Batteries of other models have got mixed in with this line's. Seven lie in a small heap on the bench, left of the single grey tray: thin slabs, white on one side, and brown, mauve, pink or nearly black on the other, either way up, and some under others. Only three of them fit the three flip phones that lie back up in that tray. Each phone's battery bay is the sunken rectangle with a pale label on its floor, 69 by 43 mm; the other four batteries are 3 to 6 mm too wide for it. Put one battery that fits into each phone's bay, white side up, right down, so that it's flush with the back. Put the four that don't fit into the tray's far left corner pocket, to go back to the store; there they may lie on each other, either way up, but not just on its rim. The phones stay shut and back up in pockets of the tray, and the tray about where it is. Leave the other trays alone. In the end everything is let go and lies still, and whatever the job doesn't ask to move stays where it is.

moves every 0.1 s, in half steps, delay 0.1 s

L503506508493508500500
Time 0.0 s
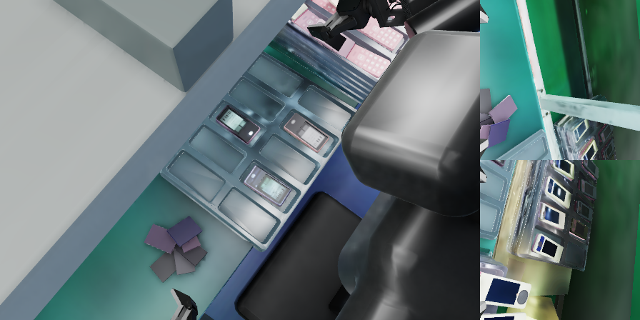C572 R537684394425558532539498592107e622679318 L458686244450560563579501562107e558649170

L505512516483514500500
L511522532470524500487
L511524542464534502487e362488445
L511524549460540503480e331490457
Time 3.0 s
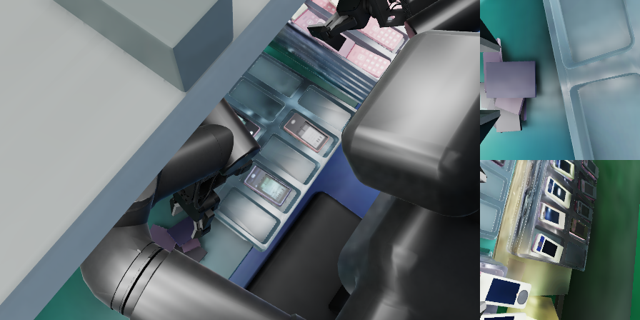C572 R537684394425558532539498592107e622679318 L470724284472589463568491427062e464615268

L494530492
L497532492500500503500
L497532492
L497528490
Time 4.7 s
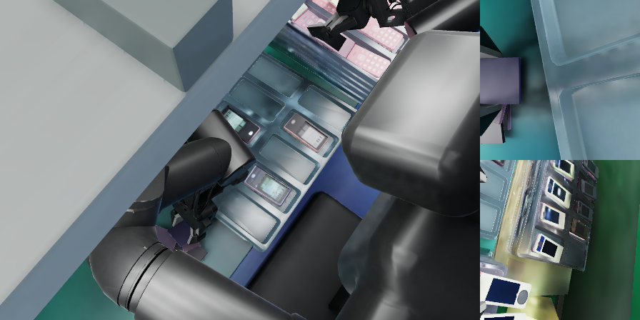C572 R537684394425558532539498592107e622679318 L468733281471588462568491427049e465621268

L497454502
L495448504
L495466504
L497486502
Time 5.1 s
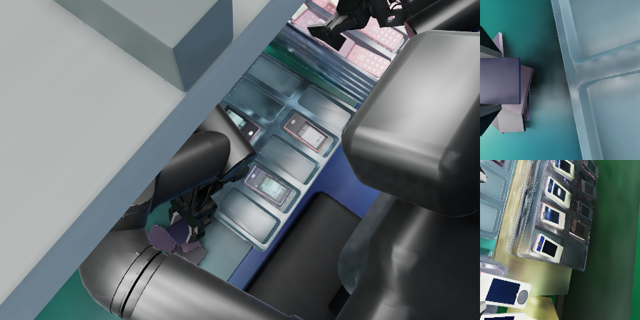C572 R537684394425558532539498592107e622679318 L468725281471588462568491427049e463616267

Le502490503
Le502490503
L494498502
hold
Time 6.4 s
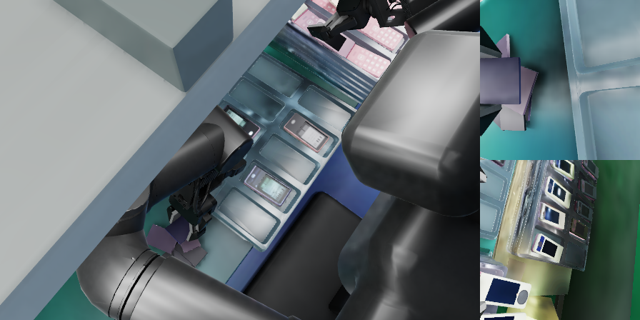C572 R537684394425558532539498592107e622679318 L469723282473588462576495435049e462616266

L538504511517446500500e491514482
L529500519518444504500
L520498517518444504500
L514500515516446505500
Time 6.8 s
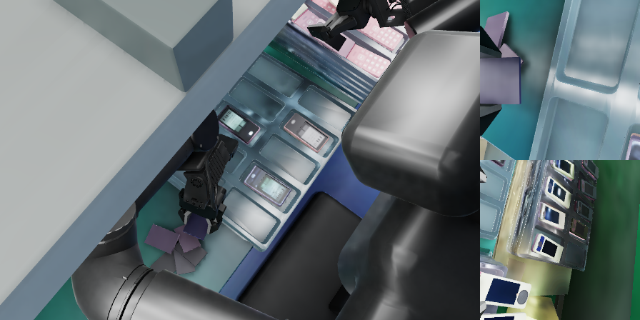C572 R537684394425558532539498592107e622679318 L478723285487593465595502467049e460620261

L509500518516446505500
L507502522516446505500
L502504526516446505500
L499506528515446504500
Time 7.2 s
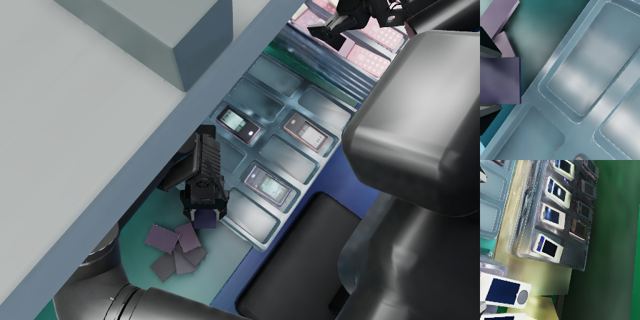C572 R537684394425558532539498592107e622679318 L481723290495596474600507507049e457618254

L495508534517446502500
L491508539517446502500e489528451
L489510543517446502500e492534456
L489512546517446502500
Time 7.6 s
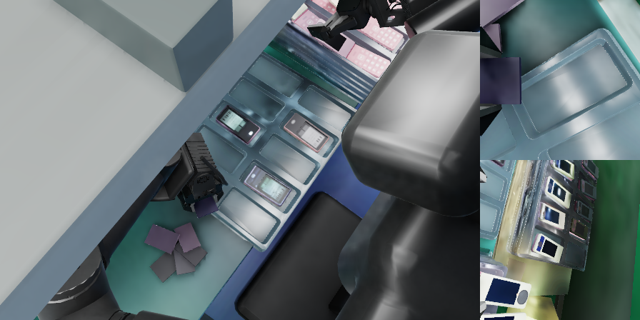C572 R537684394425558532539498592107e622679318 L479725298500599485589507545049e454621246

L486512548517446502500
L484512549517446502500
L488514541513458500500
L496516535510468500500e507536490
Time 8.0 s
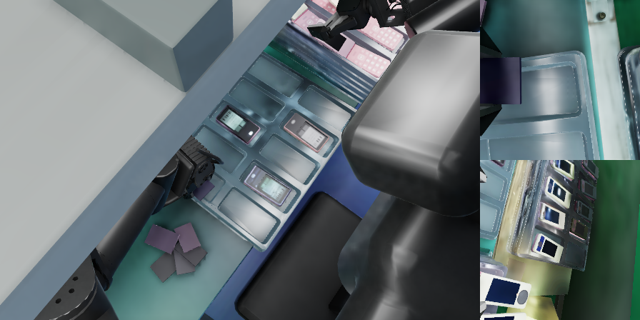C572 R537684394425558532539498592107e622679318 L475727308501600497566501575049e454626241

L500522530507482500500e511536502
L507530520
L507522510
L505510504
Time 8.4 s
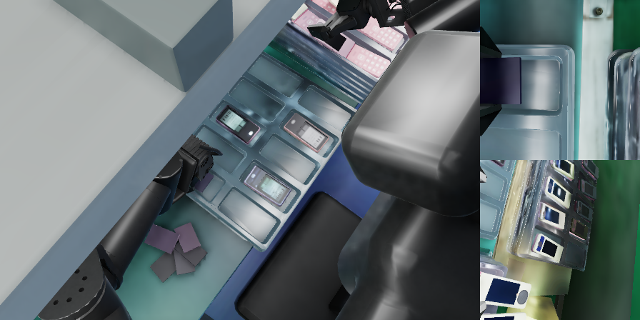C572 R537684394425558532539498592107e622679318 L475731313501600501557499582049e456632242

hold
hold
L503500500500502500514
L503500500500502500509
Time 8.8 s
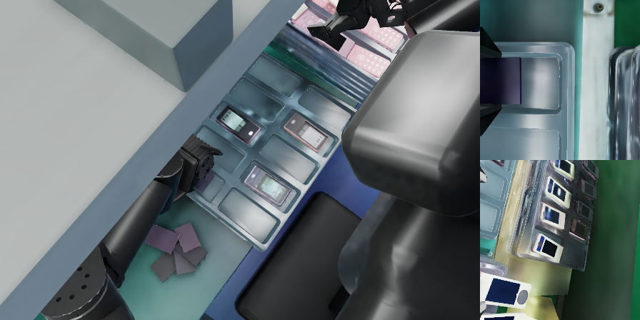C572 R537684394425558532539498592107e622679318 L475732314501600501557498582050e456632242

L503500500500500500506
hold
hold
hold
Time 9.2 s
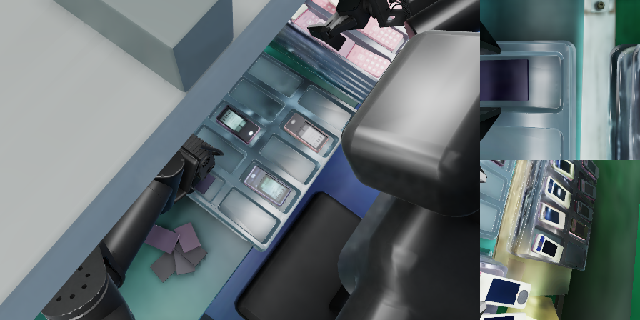C572 R537684394425558532539498592107e622679318 L475732314501600501557498582057e456632242

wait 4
L498490501
L498480501
L494470489507498510500
L492466476516496521500
L493472428514492515500
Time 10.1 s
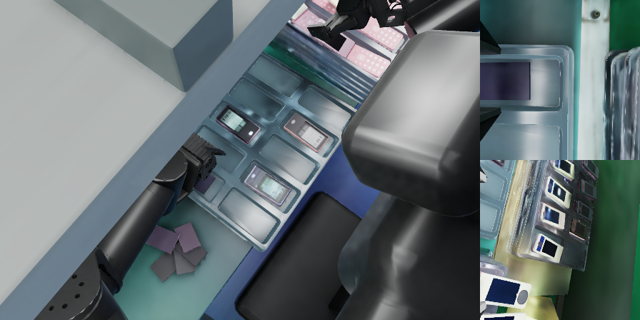C572 R537684394425558532539498592107e622679318 L475728313495600505556498583057e455631237

L492480386508486504500
L467490372503480500500e504496358
L452494381502480499500e516494364
L432504401499480496500
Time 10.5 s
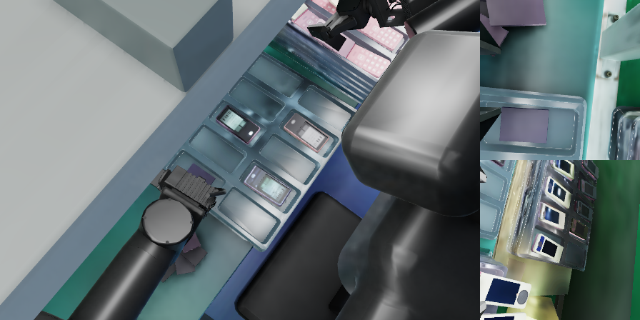C572 R537684394425558532539498592107e622679318 L471724293490599510549496587057e454629216

L416508420497482492500
L423506447496486495500
L437502465497488500500
L471500484499494498500e506502485
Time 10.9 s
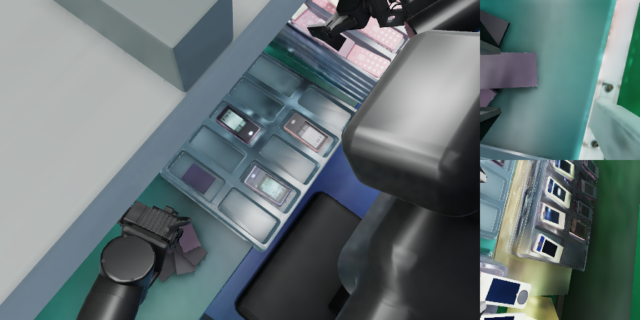C572 R537684394425558532539498592107e622679318 L457725279493599507539496592057e456626202

L486500495e504506489
L499502498
L499502496
hold
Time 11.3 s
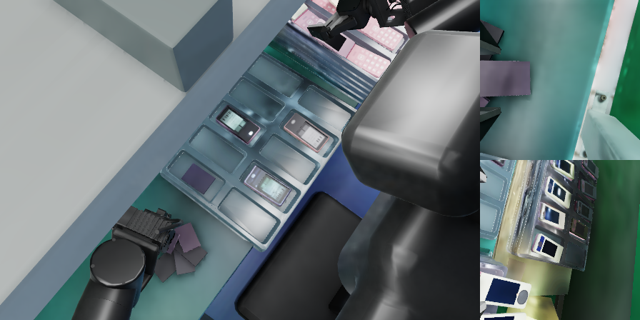C572 R537684394425558532539498592107e622679318 L455725278493600507537496593057e457626201

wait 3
L502514499494500492500
L503528498488500484500
L503538500486500478500
L503542500485502476500
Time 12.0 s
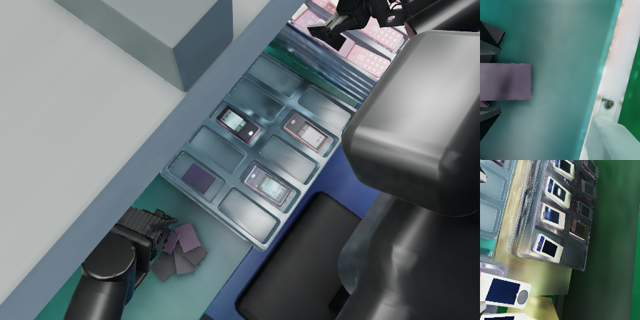C572 R537684394425558532539498592107e622679318 L455729277501600501537498593057e456627204

L503536500490502487500
L502528503
L506518498
L504510499
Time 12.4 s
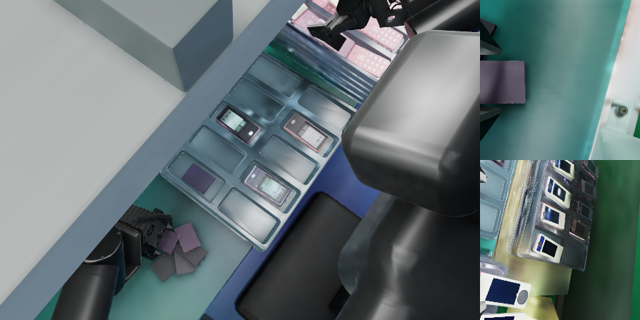C572 R537684394425558532539498592107e622679318 L455735277509600496537500593057e455630211

L503506500
L504504502
L503504500500500500484
L503502500500500500484
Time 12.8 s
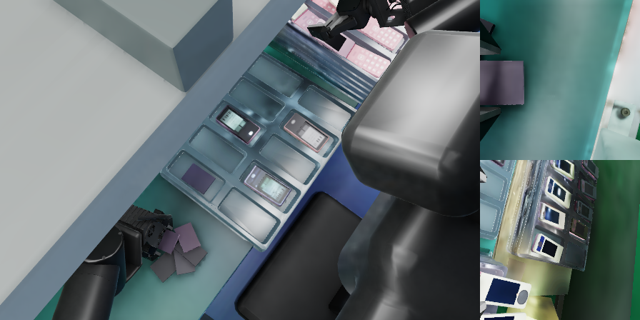C572 R537684394425558532539498592107e622679318 L455736277509600496537500593055e455630212

L504502502500500500489
L504502502500500500495
L503498500499500498495
L503494500500500497495
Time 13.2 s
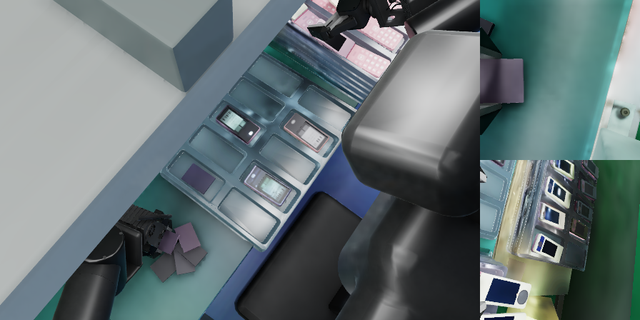C572 R537684394425558532539498592107e622679318 L455736277509600496537501593047e455630211

L503484500504500505505
L498476501510500513500
L498470501514500519500
L497466502518500521500
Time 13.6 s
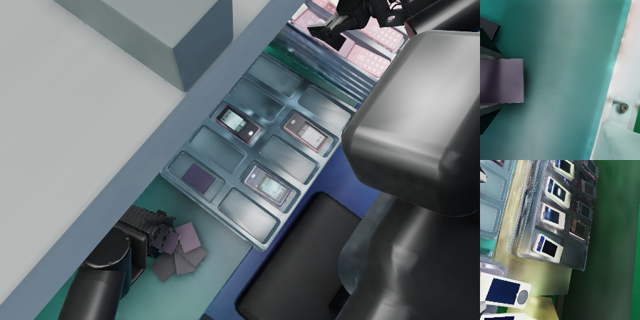C572 R537684394425558532539498592107e622679318 L455733277503600500538499593047e456629207

L500466503518500521500e518498444
L500470500516498518500e519502448
L505486496509498508500
L504496495
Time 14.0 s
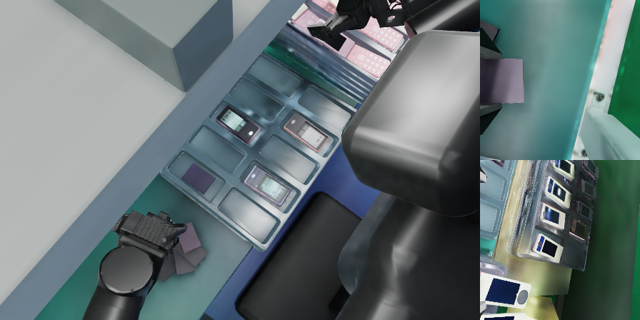C572 R537684394425558532539498592107e622679318 L455727278489599511538494592047e458628198

hold
hold
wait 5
L509498518498504501500
L520494537500506503500
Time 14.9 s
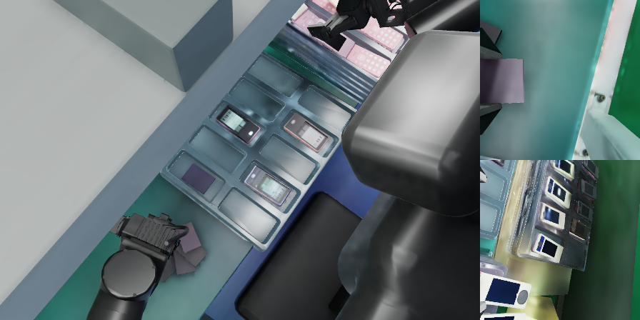C572 R537684394425558532539498592107e622679318 L455727278488599511538494592047e459629198

L539490573500512503500
L552488593498518504500
L563496615498522504500
L565506621499522506500e501554612
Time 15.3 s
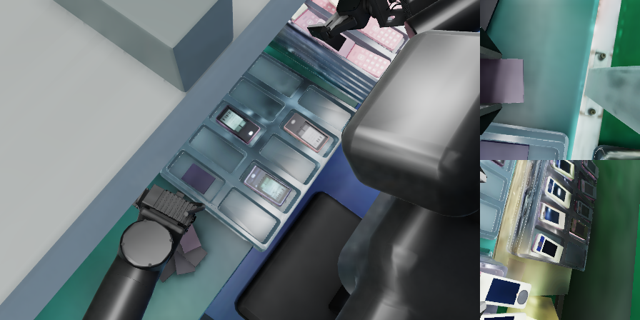C572 R537684394425558532539498592107e622679318 L463725292487599511546497589047e457633210

L561516609499520506500e512556603
L561524592498516501500
L540530557497510500500
L523530535
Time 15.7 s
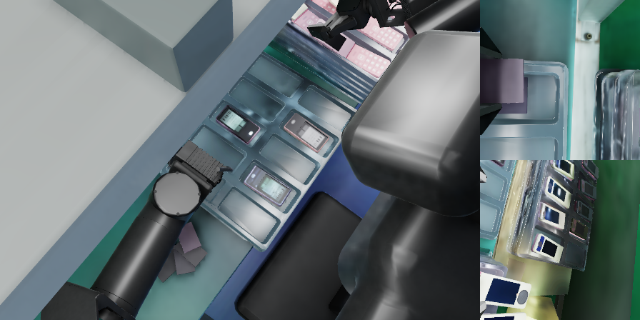C572 R537684394425558532539498592107e622679318 L473728311485598512556499583047e458641228

L508524511
L507514502
L502506499
L504504499
